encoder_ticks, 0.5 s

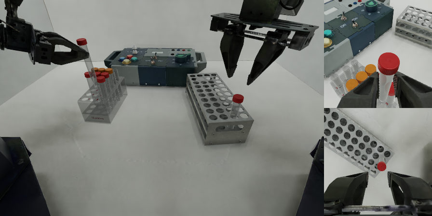R joints 42 -15 47 -2 57 94, 178 -138 170, 2 2 -100, -77 -64 -3, 33. L joints 19 -10 69 88 -60 -33, 269 201 188, 55 -73 -41, -80 -60 -1, 15. Camera -117 8 313, 80 2 -60, 1 -100 -2
2527,1875,2583,2021,2700,3114,33,2262,1935,2831,3045,1364,1676,15

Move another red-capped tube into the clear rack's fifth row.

2519,1909,2606,2022,2663,3113,33,2269,1967,2841,3023,1359,1713,0
